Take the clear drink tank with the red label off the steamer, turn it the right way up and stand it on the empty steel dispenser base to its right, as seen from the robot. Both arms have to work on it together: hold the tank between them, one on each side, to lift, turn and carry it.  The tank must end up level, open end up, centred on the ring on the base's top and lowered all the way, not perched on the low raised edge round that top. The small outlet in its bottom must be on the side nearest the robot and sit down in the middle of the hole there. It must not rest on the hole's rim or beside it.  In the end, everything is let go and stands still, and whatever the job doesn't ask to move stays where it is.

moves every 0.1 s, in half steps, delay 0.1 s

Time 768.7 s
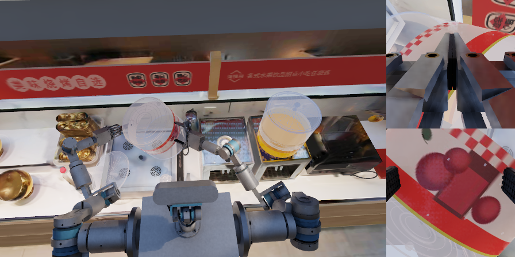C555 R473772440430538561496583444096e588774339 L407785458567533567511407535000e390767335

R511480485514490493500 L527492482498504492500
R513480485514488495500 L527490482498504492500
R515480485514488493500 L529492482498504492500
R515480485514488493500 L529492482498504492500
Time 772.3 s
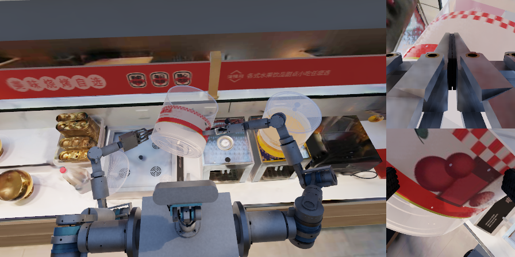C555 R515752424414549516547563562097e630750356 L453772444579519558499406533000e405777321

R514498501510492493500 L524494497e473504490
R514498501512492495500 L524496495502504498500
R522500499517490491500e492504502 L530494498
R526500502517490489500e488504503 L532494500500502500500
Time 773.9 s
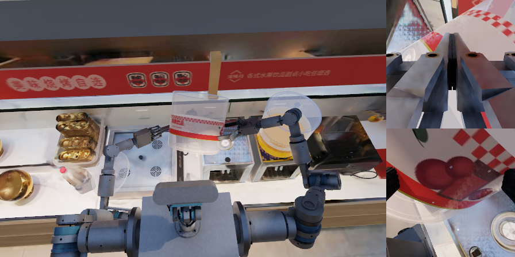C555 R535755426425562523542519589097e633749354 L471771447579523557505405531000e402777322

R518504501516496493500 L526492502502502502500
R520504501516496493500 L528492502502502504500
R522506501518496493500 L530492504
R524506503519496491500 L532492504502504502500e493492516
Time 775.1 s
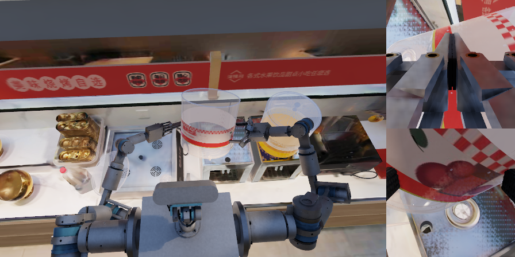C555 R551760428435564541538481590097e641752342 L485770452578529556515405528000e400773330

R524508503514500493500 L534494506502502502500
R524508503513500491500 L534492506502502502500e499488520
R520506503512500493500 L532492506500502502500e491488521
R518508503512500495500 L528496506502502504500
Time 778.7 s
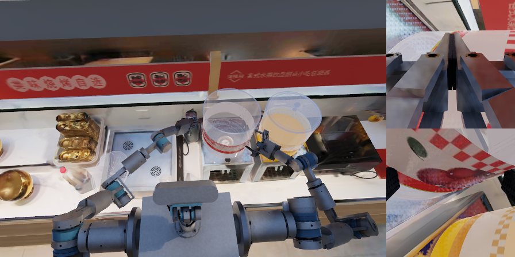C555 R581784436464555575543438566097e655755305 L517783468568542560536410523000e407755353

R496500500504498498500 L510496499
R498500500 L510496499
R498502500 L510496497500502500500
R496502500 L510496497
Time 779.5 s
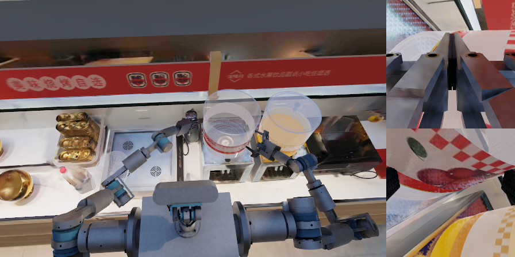C555 R581786437464554576543437565097e655755304 L517785469567543560537410523000e407754354

R496500500 L510496497e498492506
R496500500 L510494497e494492508
R496498500 L508494498
R496498500 L508494498
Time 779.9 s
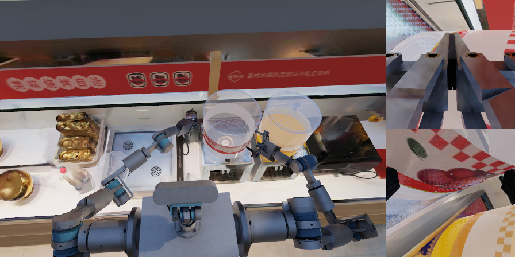C555 R582786437464554576543438565097e654756303 L518786469567544560538410524000e406753355

R494496500 L508492496
R494496500 L508492496
R496498500 L508492496
R496496500 L508492496
R494496500 L508492496
R494498498 L506492498
R496500496 L506500496
R494504496500500498500 L506504494498500496500
R494502498 L506502494
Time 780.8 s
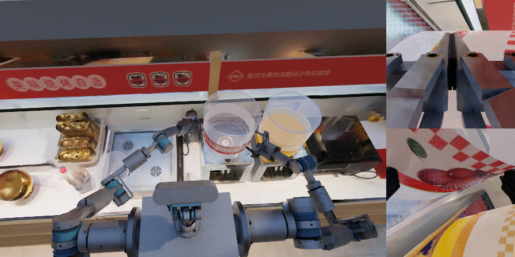C555 R582787436464554576543438565097e654756303 L518786469567544560537410524000e406753355

R496502498 L506502496
R496502496500496498500 L506502496
R494502496 L506504494
R496500498 L508500494
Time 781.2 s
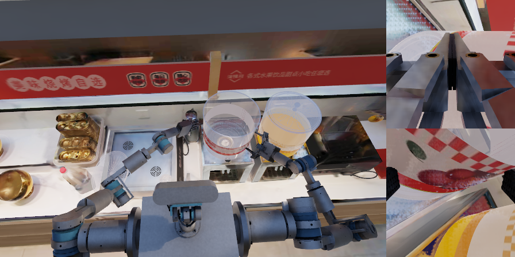C555 R582788436464555575543438566097e654756303 L518788468567544560536410525000e406754354

R496502498 L508498496
R496504500 L506500498
R496504500 L506502496
R496504500 L506500496
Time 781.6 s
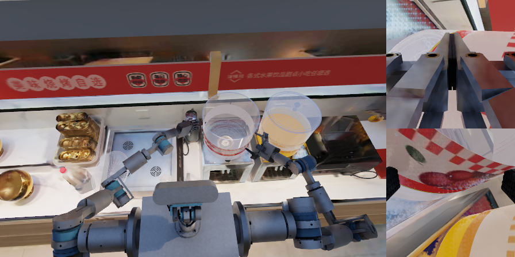C555 R582789435464555575543438566097e654756303 L518790468567544560536410525000e407754353

R496504500 L508498498
R496502500 L508498498
R496502500 L506498498
R496502500 L506498498
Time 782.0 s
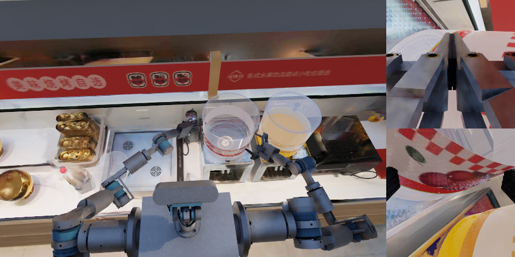C555 R582791435464555575543438566097e654756302 L518791468567544560536410525000e407755353

R496502500 L508498496
R496502500 L506498496
R496502500 L506498498
R496502500 L508498498
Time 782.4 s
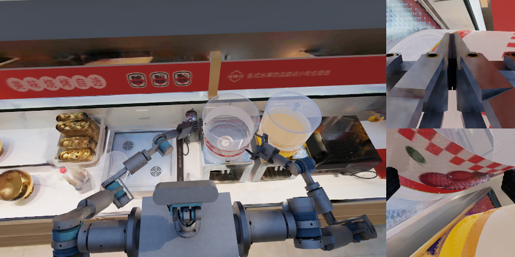C555 R582792435464555575543438566097e654757302 L518792468567544560536410525000e407755353

R496500500 L508498496
R496500500 L506498498
R496502500e492508502 L506498498
R496502500 L508496498
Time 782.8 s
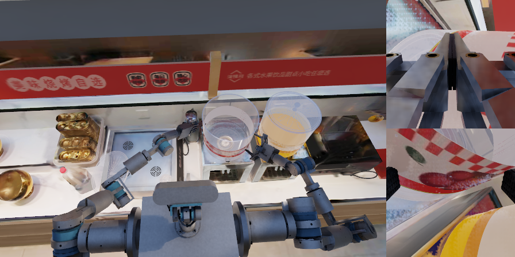C555 R581792435464555575543438566097e653757301 L518793468567544560536410525000e407755353

R496500500 L508494498
R496498500 L506494496
R494498500 L506494496
R496498500 L508492498
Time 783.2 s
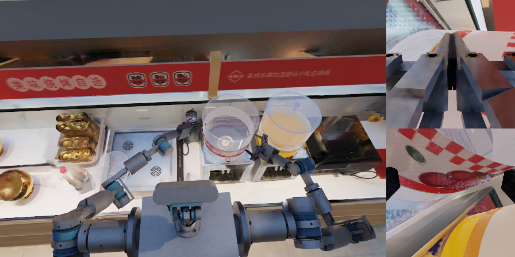C555 R582793435464555575543438566097e653758301 L518794468567544560536410525000e407755353

R496496500 L508492498
R496496500 L506494496
R496498500 L506494496
R494498500 L506492498
R494498498496498500500 L506494496500500498500
R494498496494500500500 L506498496
R494498496496500502500 L506498496
R494498496496498502500 L508496494500500498500
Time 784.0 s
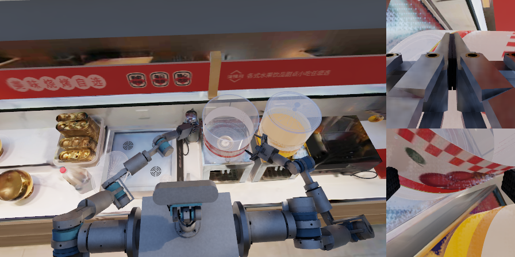C555 R581793435464558573544441568097e652758303 L517794467567544560536410525000e407756352

R496498498 L508496496
R496500500 L506496498
R496502500 L506496498
R496502500 L508498496
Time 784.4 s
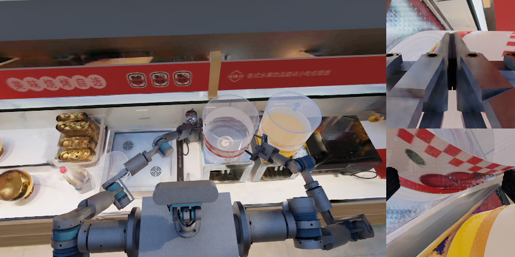C555 R581794435464559572545443569097e652758303 L518795467567544560536410525000e407756352

R494502500 L506498496
R494502500 L506498498
R496502500 L506498498
R496502498 L506498498
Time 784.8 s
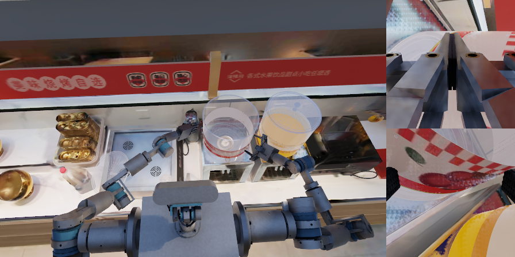C555 R581795435464559572545443569097e652758303 L517796467567544560536410525000e407756352

R496500500 L508496496
R496498500 L508496496
R496498500 L506494498
R496498500 L506492498
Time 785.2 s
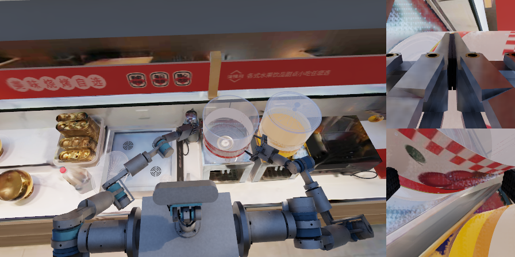C555 R581795435464559572545443569097e652758303 L518796467567544560536410525000e407756352

R496498500 L508494498
R496498500 L508494498
R496496500 L506492498
R496496500 L506492498
R494500498 L506496496
R494502500 L506498496
R496502500 L508498498
R496500500 L508496498
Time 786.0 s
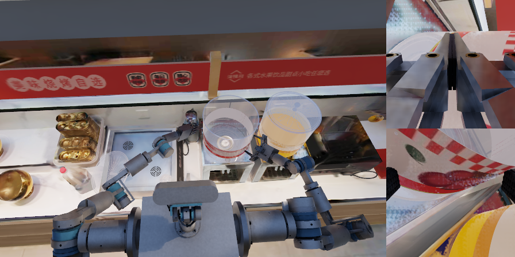C555 R581795435464559572545443569097e652758303 L517796467567543560536410525000e407756352

R496500500 L506494498
R496500498 L506496496
R496500498 L508496496
R496500500 L506494496
R496498500 L506494498
R496498500 L508494498
L508494496
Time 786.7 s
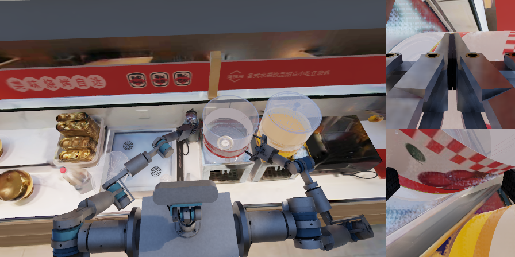C555 R581795435464558573545442569097e652759303 L517797467567543560536410525000e408756352

R496500498 L506494496
R498498500 L508494498
R498498502 L508492500
R498498502 L508492500
R498496504 L510492503
R498496504 L510492503
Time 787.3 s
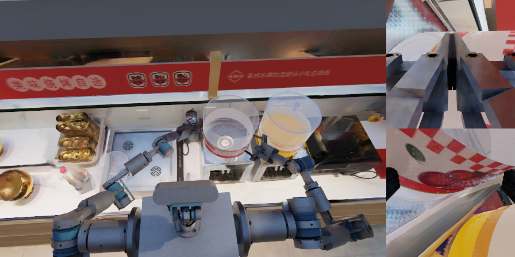C555 R582795435464559573545443569097e652759303 L518797468567543560536410525000e408756352

R496498502 L508492500
R496500500 L508494498
L506498498
R496500500 L506496498
